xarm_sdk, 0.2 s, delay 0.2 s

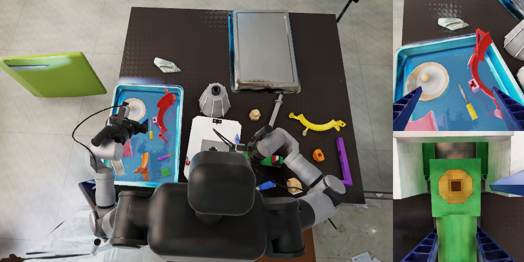R 320 -202 35, 3 27 -96, 99 -10 0, 48. L 437 323 218, 79 -22 -58, -26 -97 1, 103. Camera -47 22 1341, 35 2 -94, 4 -100 -1
right.set_servo_cartesian([319.5, -202.0, 35.1, -179.9, -15.9, 84.1])
right.set_gripper_position(394)
left.set_servo_cartesian([437.0, 322.8, 218.3, 179.3, -54.7, -14.4])
left.set_gripper_position(850)

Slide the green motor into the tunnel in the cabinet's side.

right.set_servo_cartesian([320.6, -190.0, 35.1, -179.9, -16.0, 84.1])
right.set_gripper_position(44)
